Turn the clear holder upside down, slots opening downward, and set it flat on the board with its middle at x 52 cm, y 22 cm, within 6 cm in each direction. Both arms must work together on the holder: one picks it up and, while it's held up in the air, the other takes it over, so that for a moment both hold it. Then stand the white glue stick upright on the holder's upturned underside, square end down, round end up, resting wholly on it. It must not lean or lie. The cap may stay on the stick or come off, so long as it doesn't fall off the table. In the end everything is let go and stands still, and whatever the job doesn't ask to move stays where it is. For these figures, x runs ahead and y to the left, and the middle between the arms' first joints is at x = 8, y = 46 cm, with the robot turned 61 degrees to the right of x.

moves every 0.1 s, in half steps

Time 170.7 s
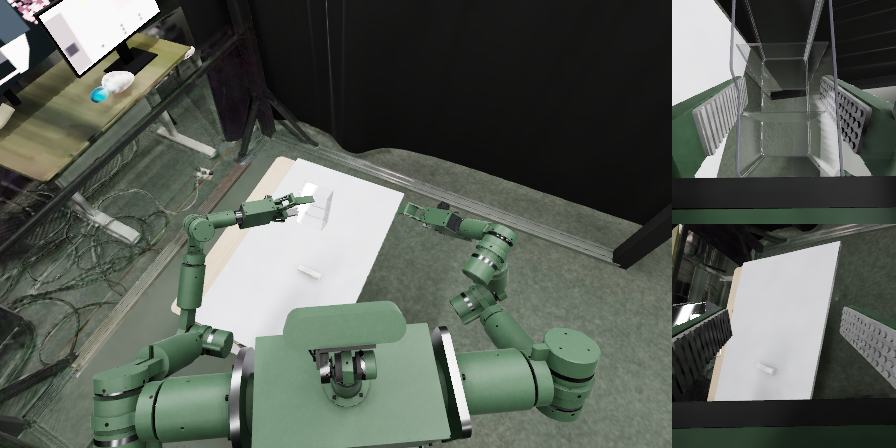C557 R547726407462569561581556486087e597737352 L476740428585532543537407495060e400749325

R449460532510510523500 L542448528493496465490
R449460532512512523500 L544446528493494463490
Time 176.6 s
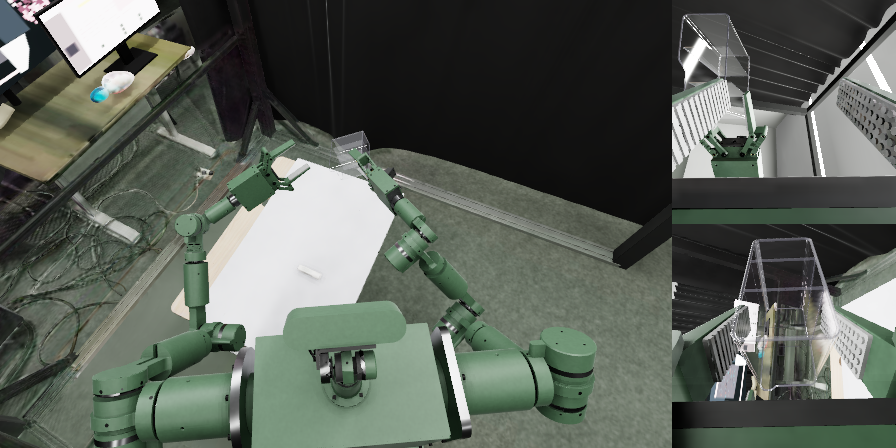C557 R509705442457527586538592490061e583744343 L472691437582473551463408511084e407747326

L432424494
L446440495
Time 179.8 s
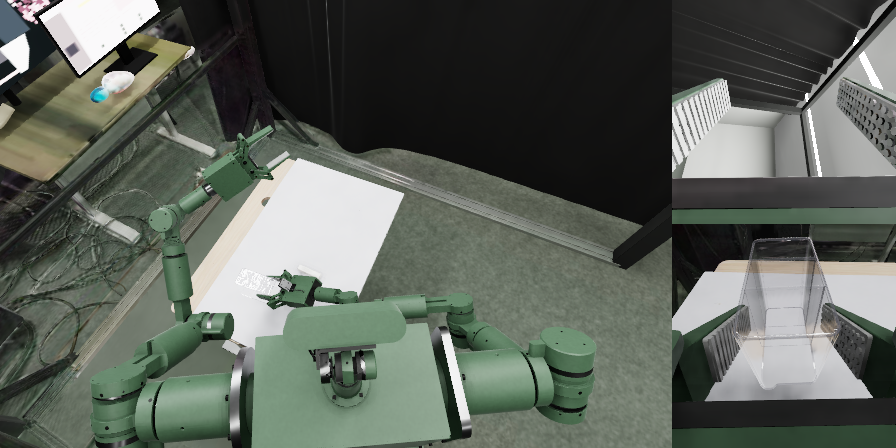C557 R433794380420551531536499593061e577741342 L461679436582473551463408510084e400744330

R500504498
R500506500
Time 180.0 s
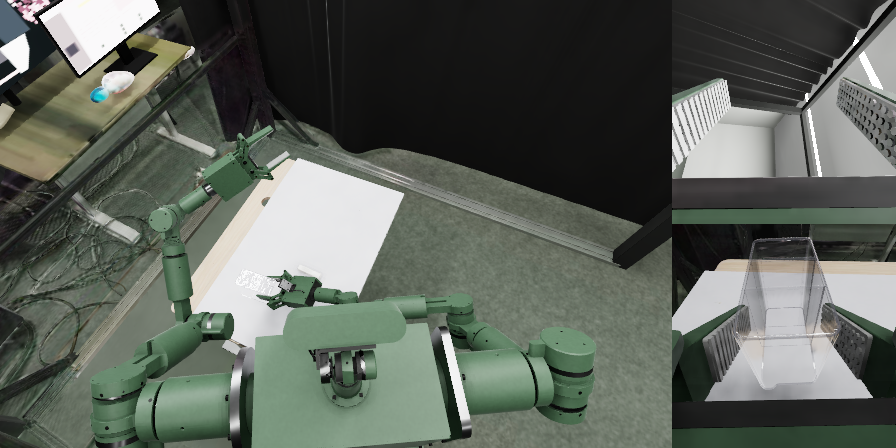C557 R433794380420551531536499593061e577741342 L461679436582473551463408510084e400744330

hold
R500502500
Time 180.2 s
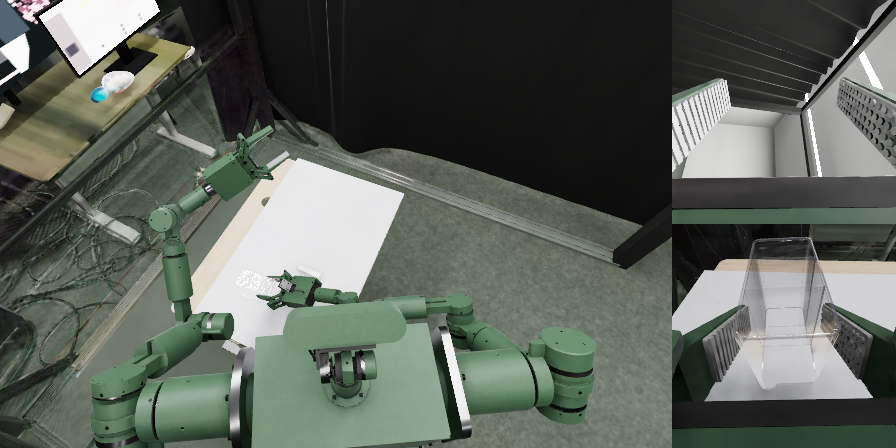C557 R433795380420551531536499593061e577741342 L461679436582473551463408510084e400744330

R500500500
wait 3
R500500500500500500526
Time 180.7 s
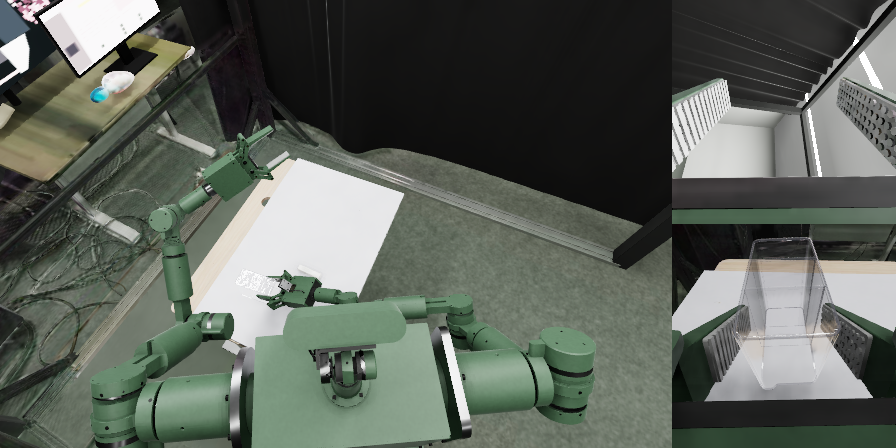C557 R433795380420551531536500593062e577741342 L461679436582473551463408510084e400744330

R500500500500500500526
R500500500500500500523
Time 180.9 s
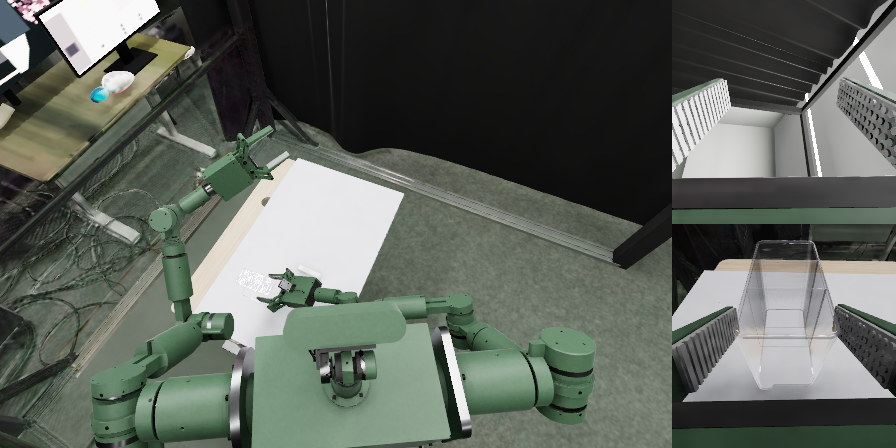C557 R433795380420551531536500593080e577741342 L461679436582473551463408510084e400744330

R500500500500500500508
hold
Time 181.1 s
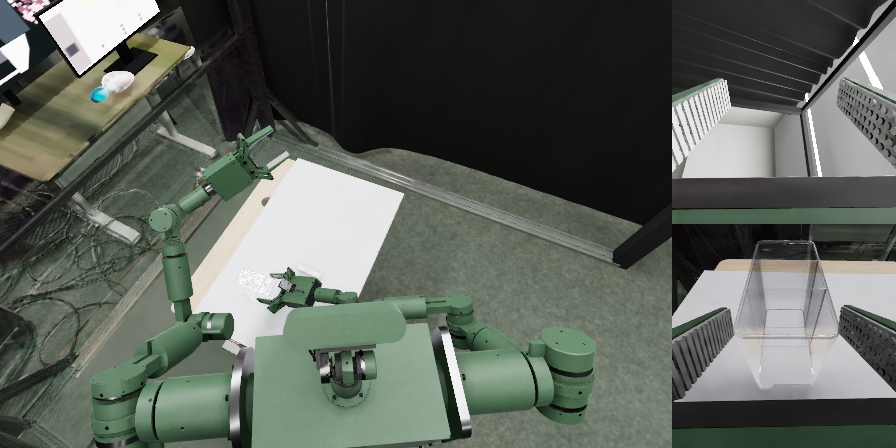C557 R433795380420551531536500593084e578741342 L461679436582473551463408510084e400744330

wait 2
R510478497
R521456492
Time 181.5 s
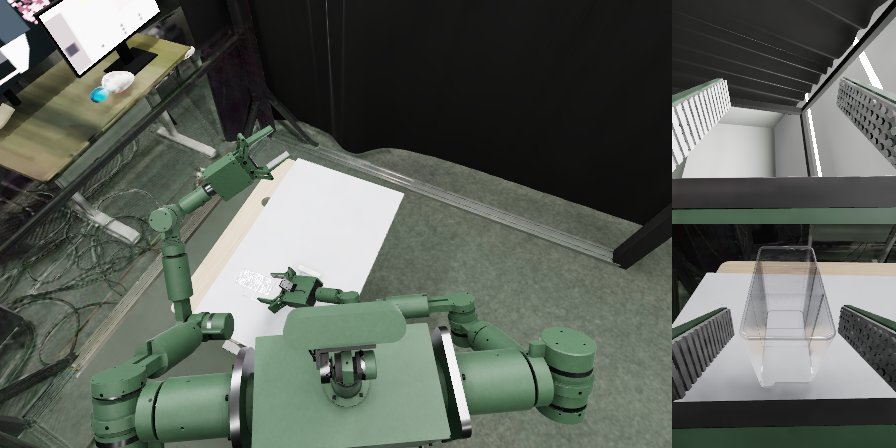C557 R434791379420551531536500593084e580740344 L461679436582473551463408510084e400744330

R533432489
R541414486
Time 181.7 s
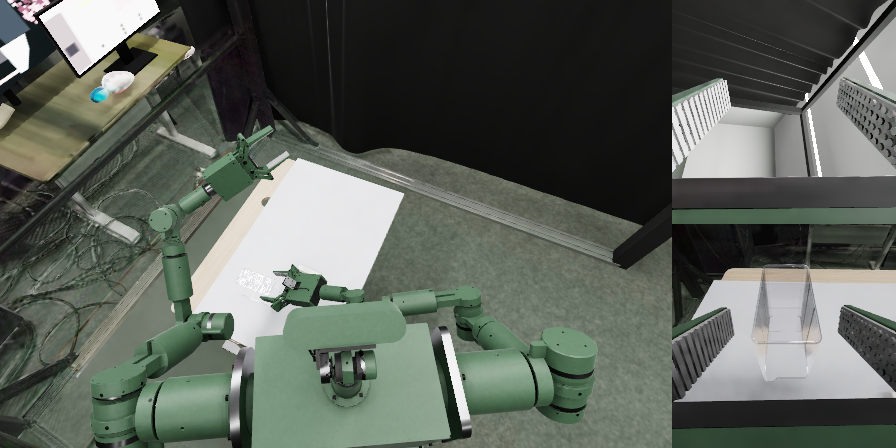C557 R438783378420552531536500593084e584738347 L461679436582473551463408510084e400744330

R535422487
R529434488
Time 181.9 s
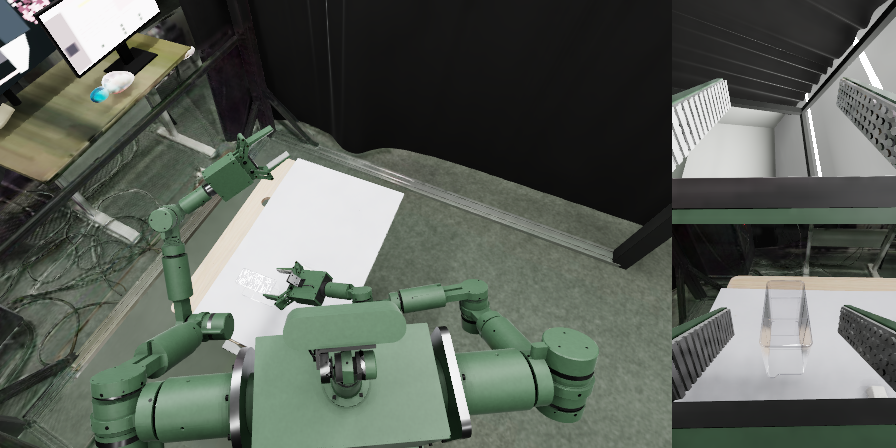C557 R442775376420552531536500593084e587736351 L461679436582473551463408510084e400744330

R514464495
R502492500
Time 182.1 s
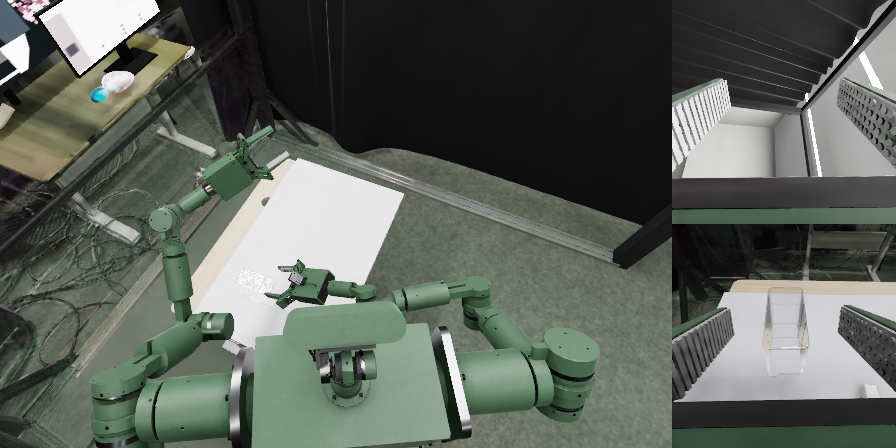C557 R443772376420551531536500593084e588735352 L461679436582473551463408510084e400744330

hold
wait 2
R509508509500500498500e506498503
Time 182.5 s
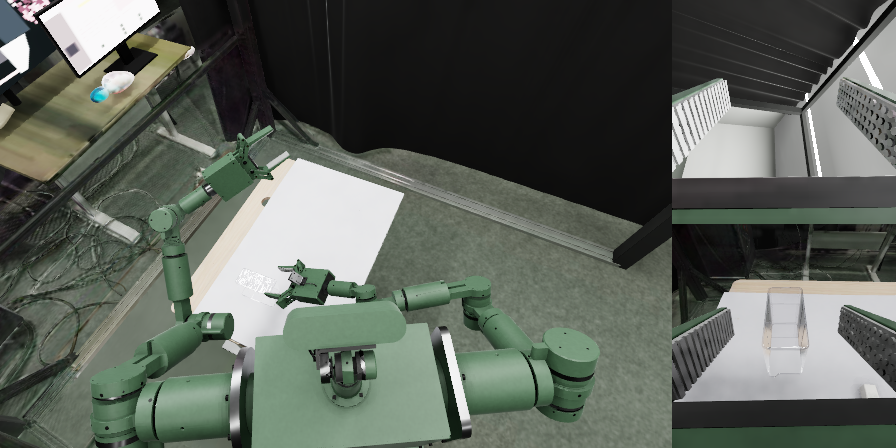C557 R444773376420552531536500593084e589735352 L461679436582473551463408510084e400744330

R534530527497502490500e517492510
R566552550494506481500e529482519
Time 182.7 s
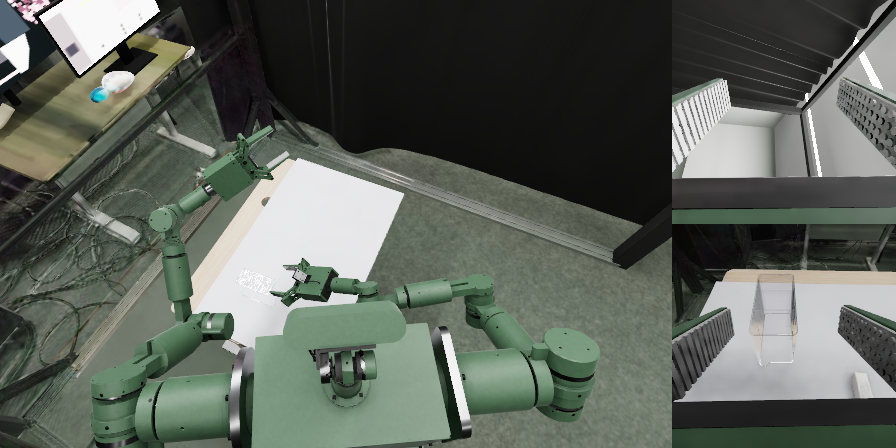C557 R449777380423556531537499593084e591734353 L461679436582473551463408510084e400744330

R591564564492508477500e542476524
R605566567490508475500e548472524
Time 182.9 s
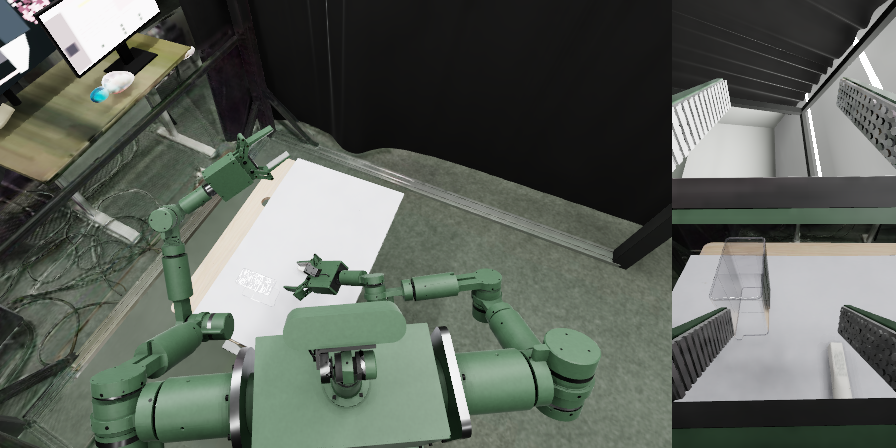C557 R460785387430565531540499592084e596731356 L461679436582473551463408510084e400744330

R607558559490508475500e548470524
R600546549490506479500e544470520
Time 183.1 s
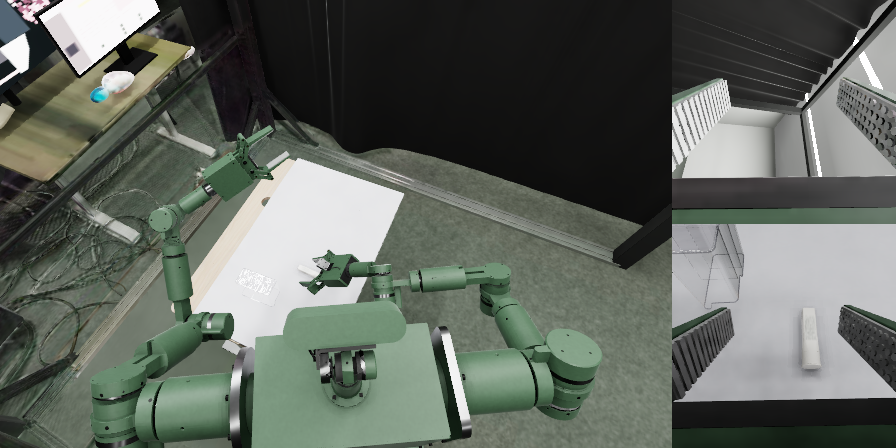C557 R471791393437572530542499591084e601728358 L461679436582473551463408510084e400744330

R581532535491504485500e537476513
R550518522495504492500e521486508
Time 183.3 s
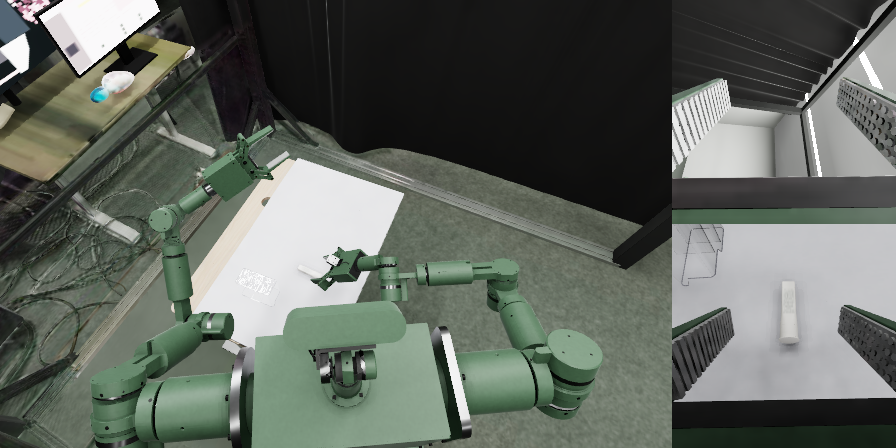C557 R479794396441576528543500590084e605725360 L461679436582473551463408510084e400744330

R517506508e506494503
hold
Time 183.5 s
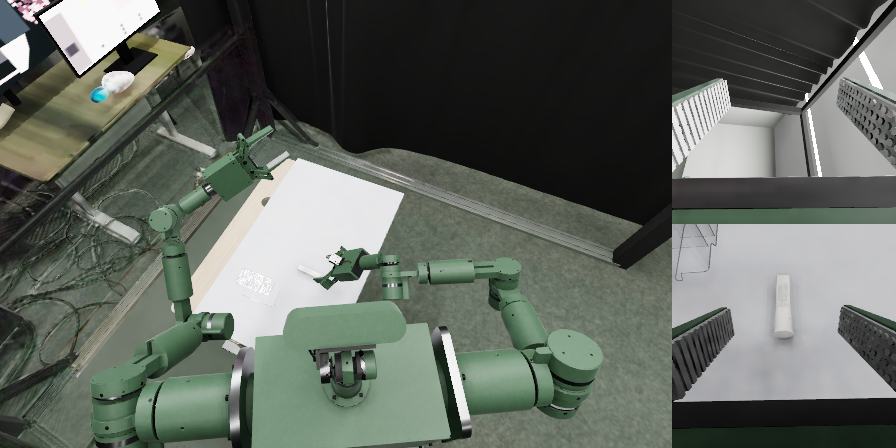C557 R480794396442576528544500590084e605725360 L461679436582473551463408510084e400744330

hold
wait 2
R492508503500500500491
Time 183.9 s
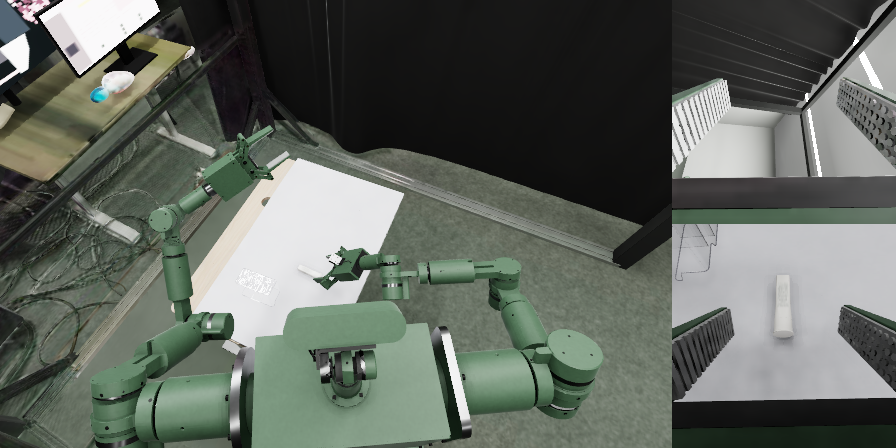C557 R480795397442576528544500590084e605725360 L461679436582473551463408510084e400744330

R486514505500500498491
R486516505500502498482
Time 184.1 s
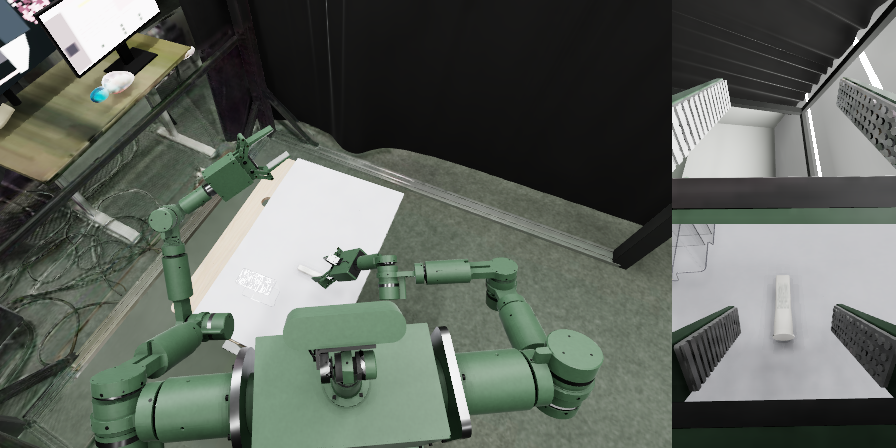C557 R478796397443577529544500590073e603726360 L461679436582473551463408510084e400744330

R485516507500502500489e480532480
R486518505500500500484e480534478
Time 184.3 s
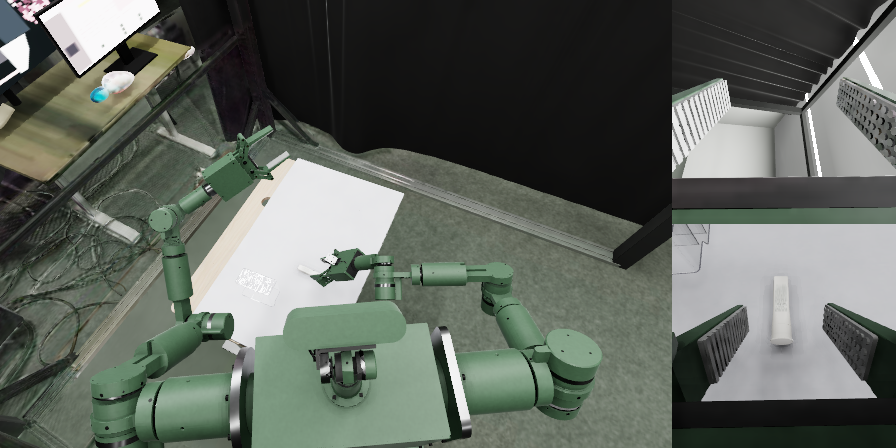C557 R477798398443577529545499589062e601728358 L461679436582473551463408510084e400744330

R484518501500500500490
R484516505500500500486
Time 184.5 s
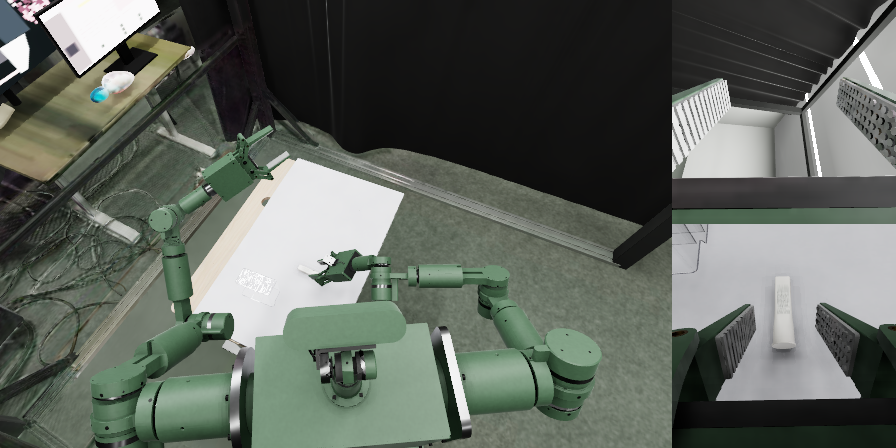C557 R475800399443577529545499589052e599730357 L461679436582473551463408510084e400744330

R484516505500500500494
R488518505
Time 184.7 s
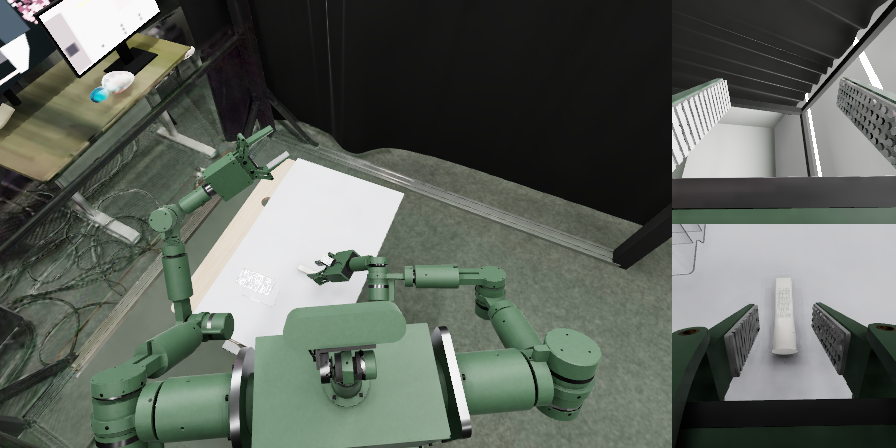C557 R474802399443577529545499589046e597730357 L461679436582473551463408510084e400744330

R488518505
R488518505
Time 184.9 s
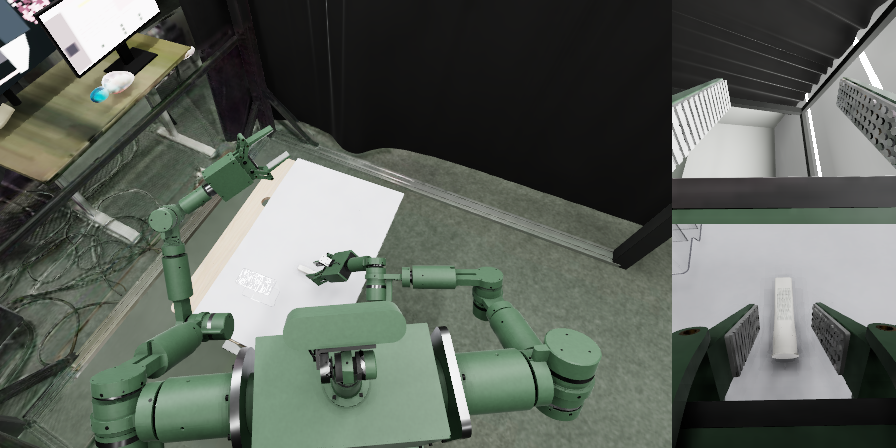C557 R472804400443577529545499589046e595731356 L461679436582473551463408510084e400744330

R485518507
R485518507
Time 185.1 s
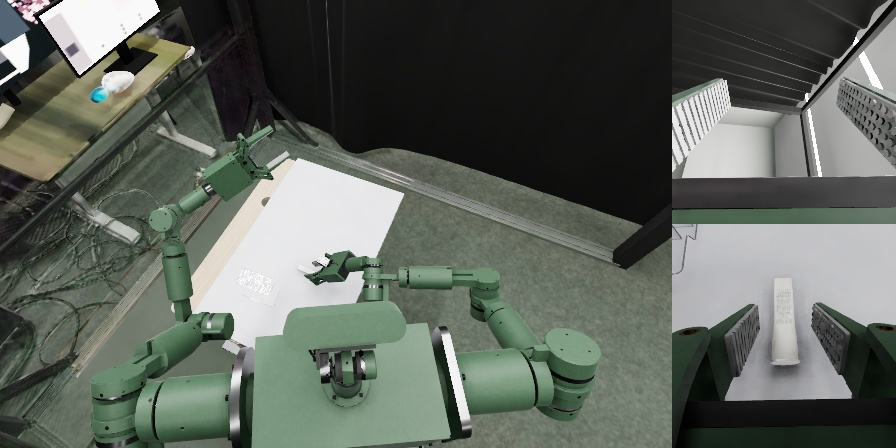C557 R471806401443577529545499589046e593731356 L461679436582473551463408510084e400744330

R488518505
R490514503
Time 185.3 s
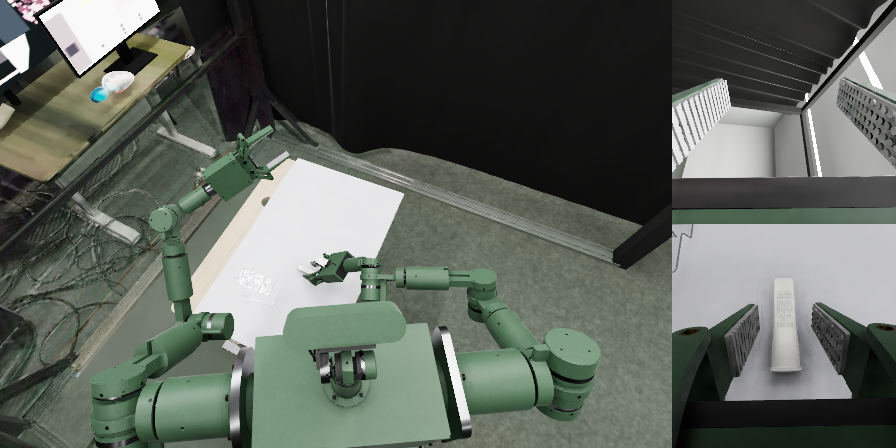C557 R469808401443577529545499589046e591731355 L461679436582473551463408510084e400744330

R492512503
R496506502500500500465
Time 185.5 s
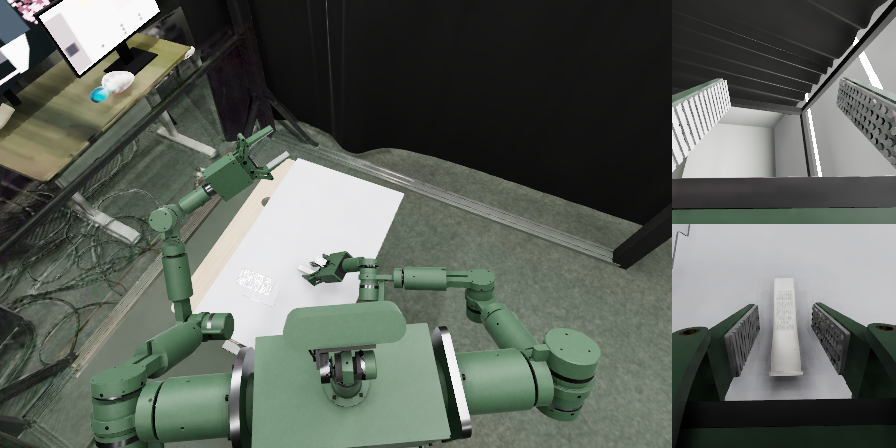C557 R468809402443577529545499589041e590731355 L461679436582473551463408510084e400744330

R500502500500500500465
R500500500500500500476
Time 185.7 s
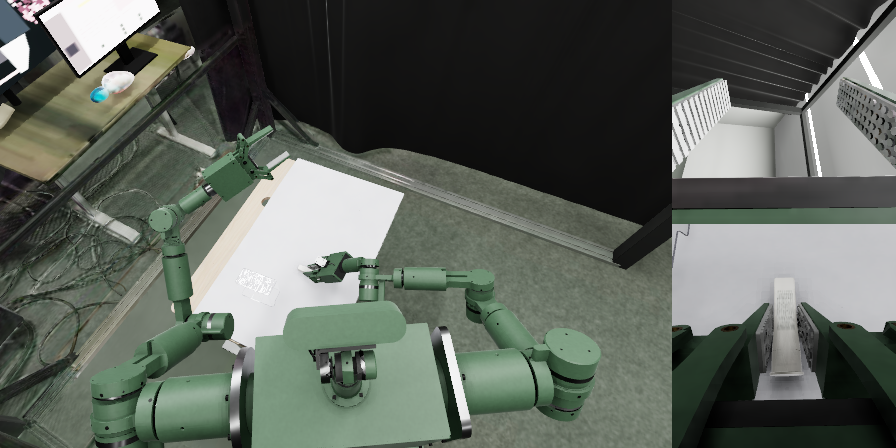C557 R468809402443577529545499589021e590731355 L461679436582473551463408510084e400744330

R500500500500500500491
R500500500500500500491
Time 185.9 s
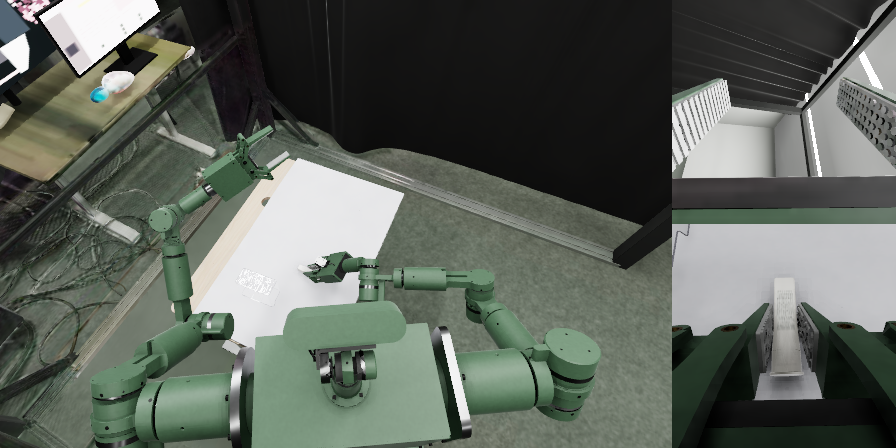C557 R468809402443577529545499589021e590731355 L461679436582473551463408510084e400744330

R500500500500500500491
R500486500
R500470500
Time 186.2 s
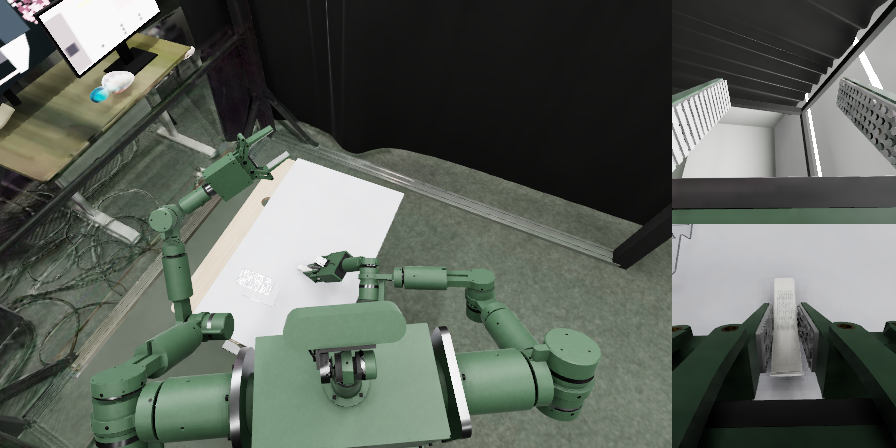C557 R468807402443577529545499589021e590731355 L461679436582473551463408510084e400744330

R494464497492508503490
R488464495486514505490
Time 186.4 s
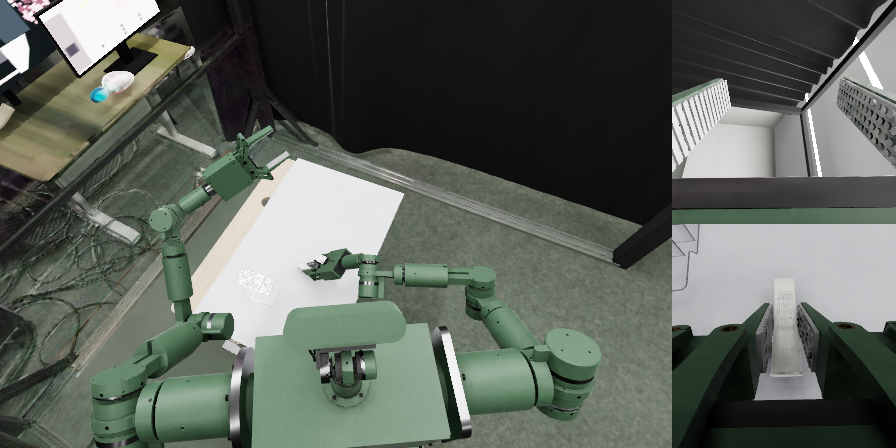C557 R468803401443577528549504587021e590729356 L461679436582473551463408510084e400744330

R481470492481518506490
R477476490477524508490
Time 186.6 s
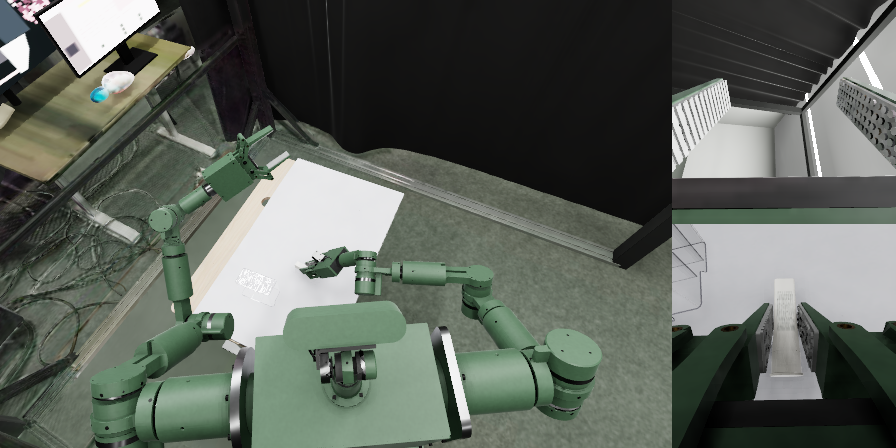C557 R466800400443578527556512582021e588729356 L461679436582473551463408510084e400744330

R477478488477526508490e469516481
R477478486477524508490e468520479
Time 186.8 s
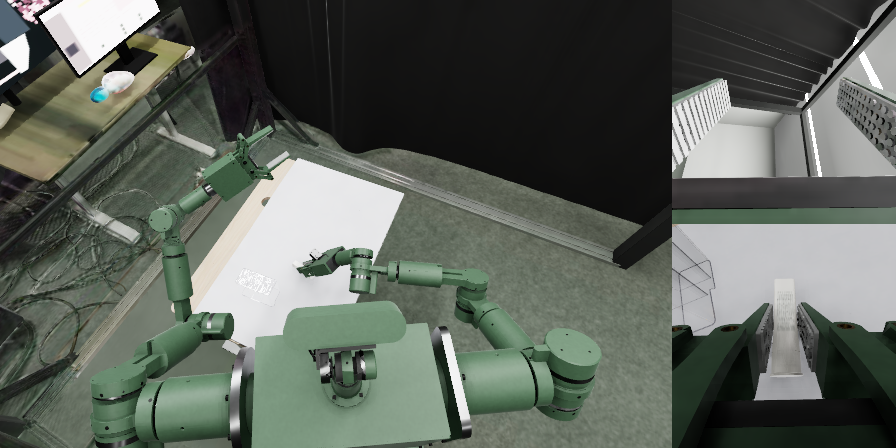C557 R464797399444579525563521575021e584730354 L461679436582473551463408510084e400744330

R475480484475524508490
R477478488475526508490
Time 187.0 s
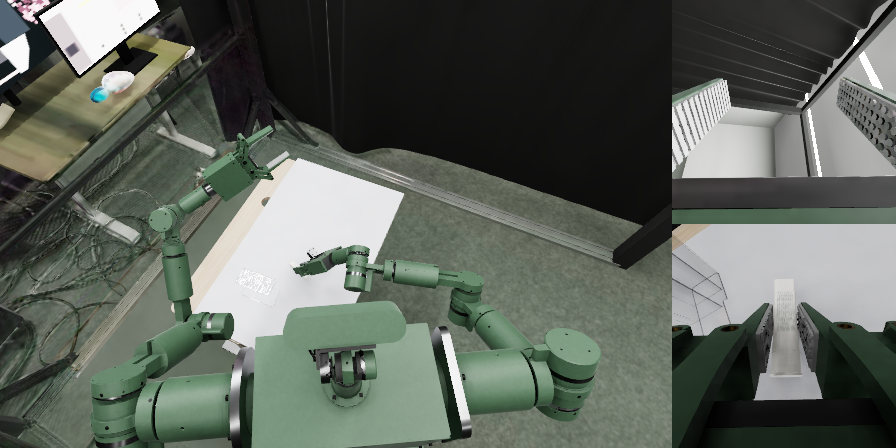C557 R461795398444579523569530566021e581730353 L461679436582473551463408510084e400744330

R477478488475524508490
R477478488475524508490
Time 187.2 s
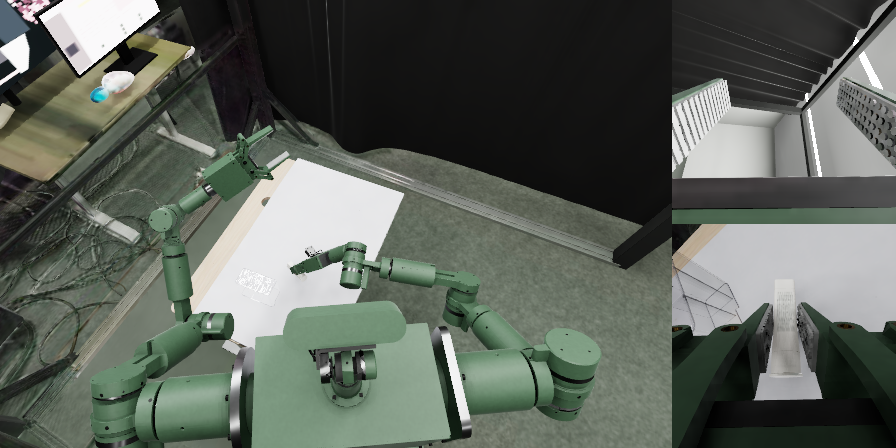C557 R459793396444580521574538555021e578730352 L461679436582473551463408510084e400744330

R477478490477526508490e470510479
R477478488477524508490e470512477
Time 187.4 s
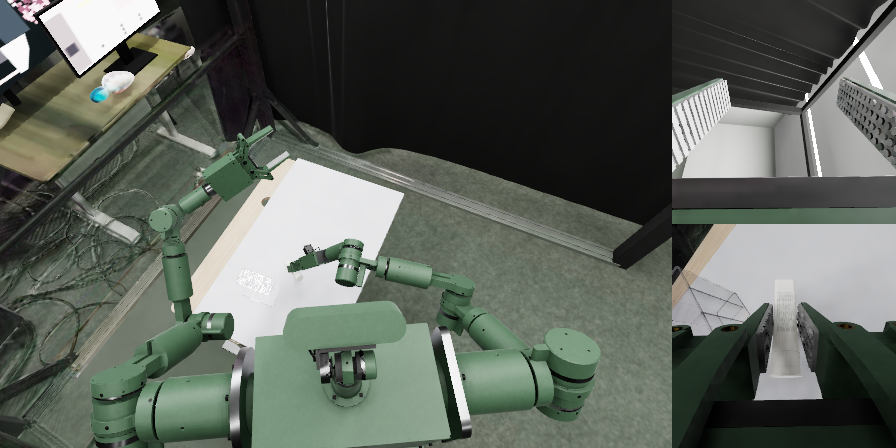C557 R456791395443580519578545544021e575731351 L461679436582473551463408510084e400744330

R475478484475524510490
R475478488475526510490
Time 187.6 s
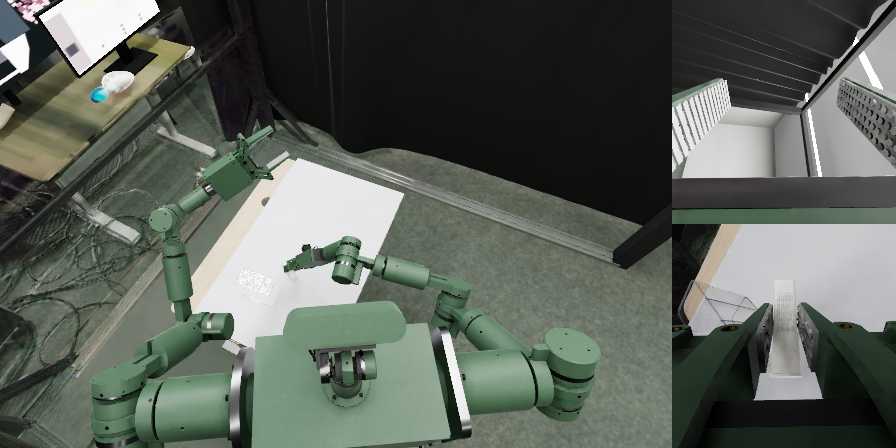C557 R454788394442580517580551531021e572731349 L461679436582473551463408510084e400744330

R477480488475526508490
R479478488477524508490
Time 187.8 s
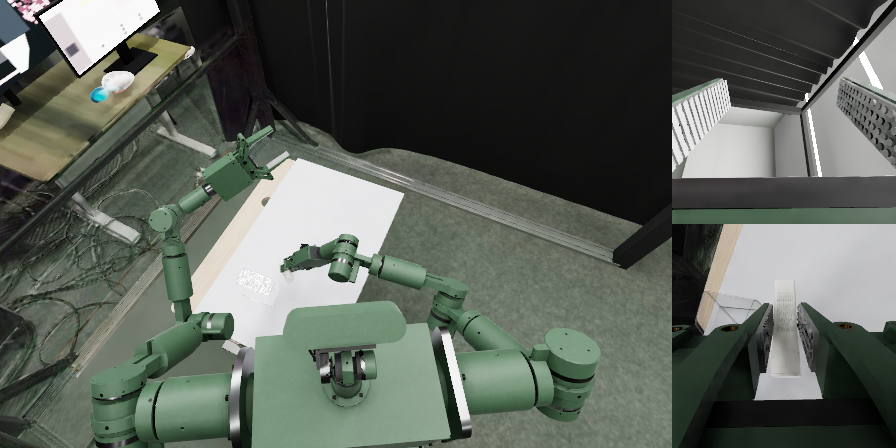C557 R451786392441579516581556518021e570730349 L461679436582473551463408510084e400744330

R477478488477524508490
R477480488475524508490
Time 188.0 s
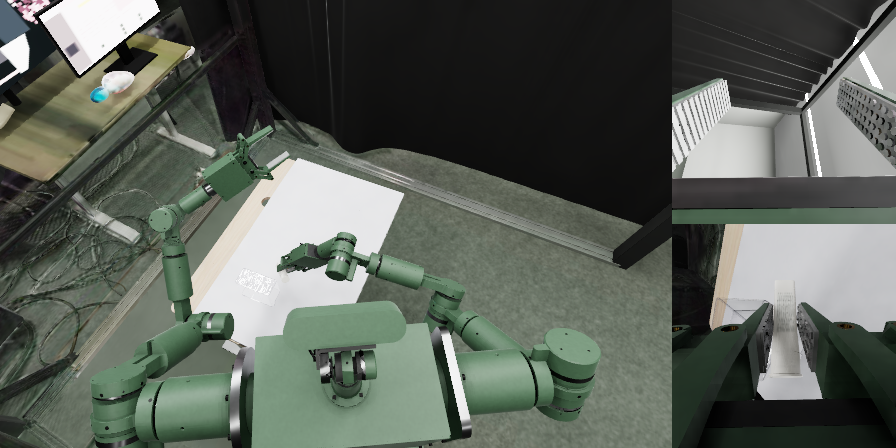C557 R449784391440579514580560504021e568729348 L461679436582473551463408510084e400744330

R477478488475524508490
R477478488475526508490e477498486
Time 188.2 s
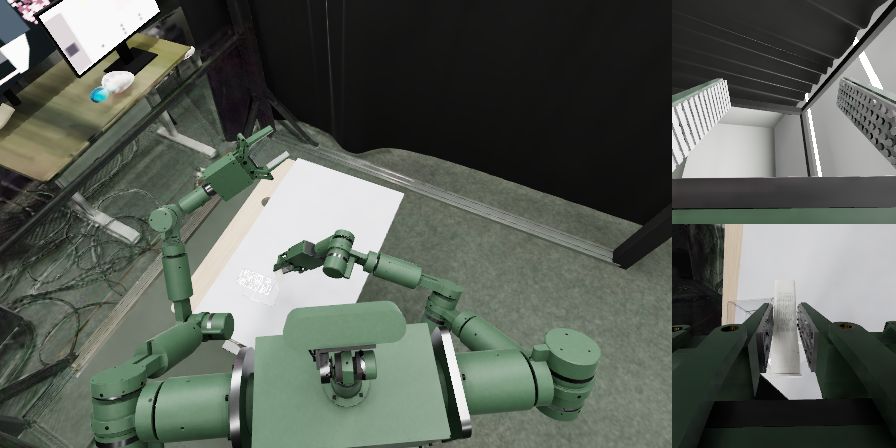C557 R446781390439578512578562490021e565729347 L461679436582473551463408510084e400744330

R477478488477526508490e477500486
R477478488477524508490
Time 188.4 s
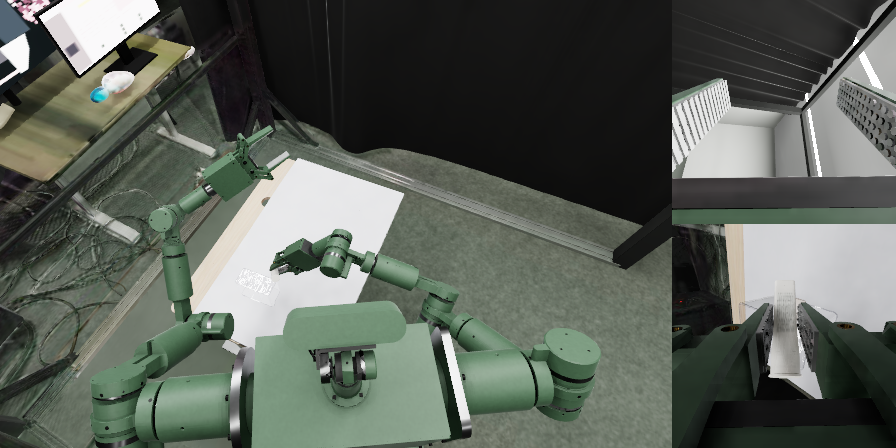C557 R444779389438578511574563477021e563729346 L461679436582473551463408510084e400744330

R479478488475524508490
R479478488475524508490
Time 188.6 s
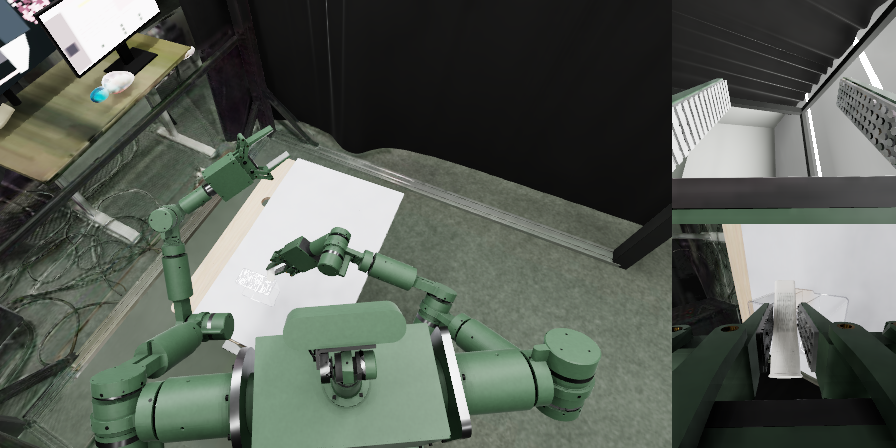C557 R442777387437577510569562464021e561728345 L461679436582473551463408510084e400744330

R477478488477524508490
R477478488477526508490
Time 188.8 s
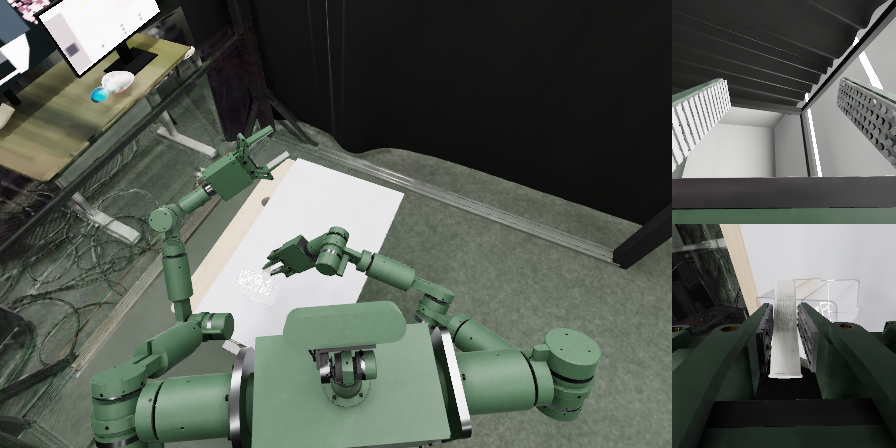C557 R439774386435575509563560451021e560728344 L461679436582473551463408510084e400744330

R479482488475526508490
R481486490475524508490
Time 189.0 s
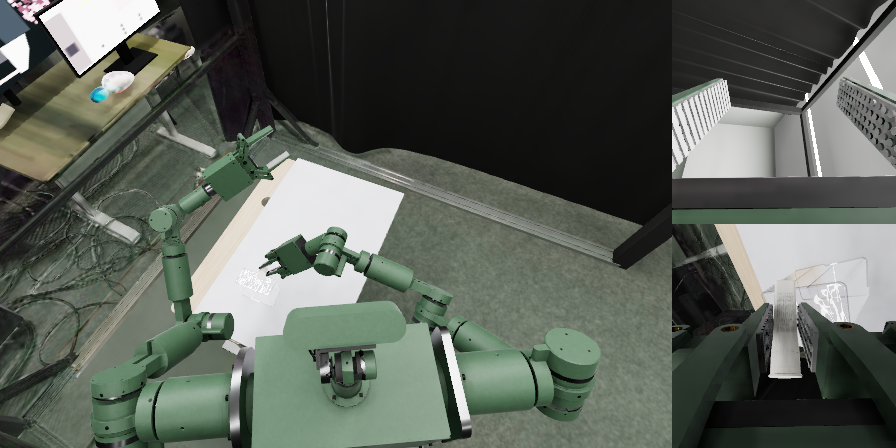C557 R437772385434574508556557439021e559728343 L461679436582473551463408510084e400744330

R483490490475524508490e500498502
R487494491475524508490e504500502
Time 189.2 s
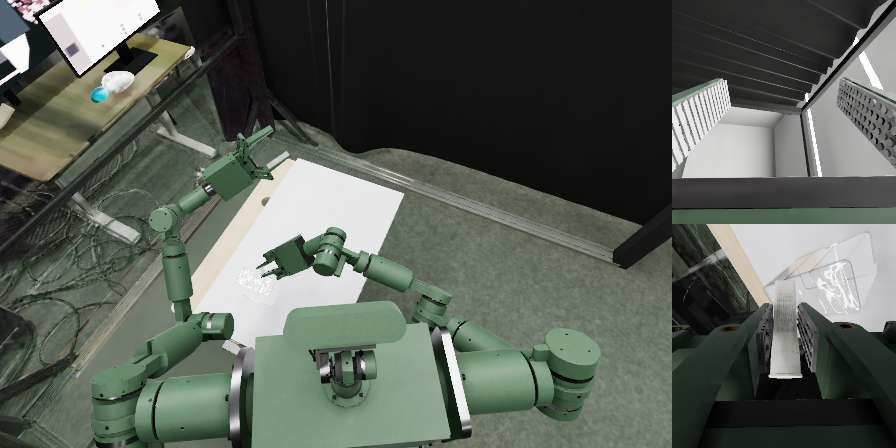C557 R435771384432573507548552429021e558727343 L461679436582473551463408510084e400744330

R494498499488514503490
R494502497488514505490
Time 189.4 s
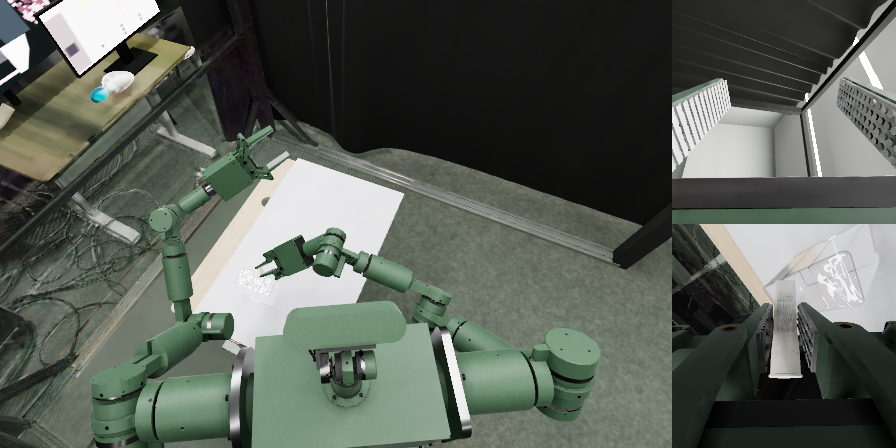C557 R434771384431572508543549424021e558728342 L461679436582473551463408510084e400744330

R492504495479522508490
R492508495475524508490
